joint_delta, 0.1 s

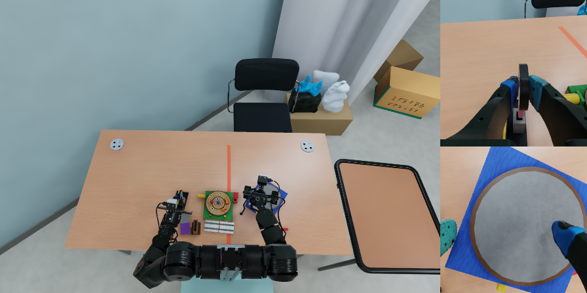R joints 18 11 -21 88 2 -32 -74, 347 -170 131, 47 -24 -85, -24 -96 13, 91. L joints 10 -41 23 76 -40 0 -24, 326 237 136, 96 -17 -21, -17 -98 1, 7. Camera -84 30 1320, 51 1 -86, 1 -100 0

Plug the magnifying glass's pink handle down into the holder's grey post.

R500500500500500500500501 L494505502493503503497493
